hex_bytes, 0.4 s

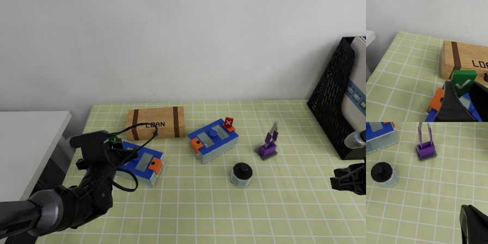R 320 402 210, -6 82 56, 99 0 11, 0. L -201 447 333, -10 43 90, 98 -10 16, 23. Camera 567, -2 74 67, 100 3 0

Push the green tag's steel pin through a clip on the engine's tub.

800800800800800800FFF72E7D086F82687085EE14
